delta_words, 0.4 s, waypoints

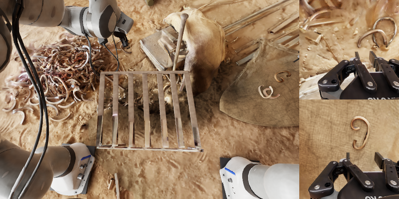R 739 617 383, -13 99 -10, -49 3 87, 59. L -154 621 546, 10 98 14, -30 -10 95, 28. Camera 702, -4 95 32, 100 4 0

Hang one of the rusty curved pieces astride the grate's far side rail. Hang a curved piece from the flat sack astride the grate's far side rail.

R right 1 down 9 tipnear 2 cw 3 tipleft 1 L right 6 down 17 away 4 tipnear 1 cw 6 tipleft 2 open 1
